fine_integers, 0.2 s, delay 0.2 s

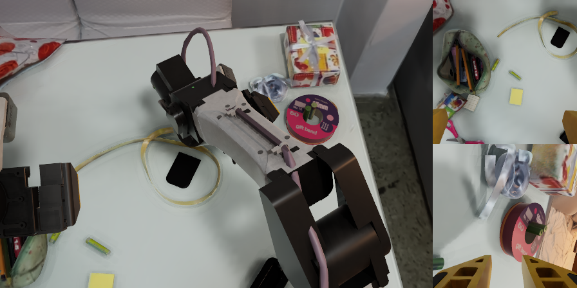R 476 -84 62, 40 -63 -67, 22 -64 73, 23. L 272 228 301, 44 0 -90, 0 -100 0, 94. Camera 60 32 786, 46 -4 -89, -9 -100 0
47640,-8408,6229,22829,4742,3676,2312,27207,22772,30067,-30582,-54,-7087,9400

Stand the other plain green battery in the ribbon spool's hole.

46837,-4121,6198,22305,13598,-8,2370,27209,22771,30080,-30581,-56,-7094,9400
